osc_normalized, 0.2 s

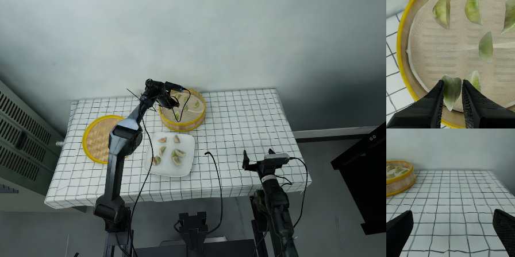R 179 -295 158, 96 -2 -27, -2 -100 1, 99. L 510 75 104, 31 -15 -94, -47 -88 -2, 20. Camera -176 -9 916, 55 -3 -83, -8 -100 -2

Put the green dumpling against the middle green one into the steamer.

[0.000, 0.000, 0.000, 0.000, 0.000, 0.000, -1.00, 0.111, -0.018, -0.082, -0.018, -0.022, 0.050, 0.66]
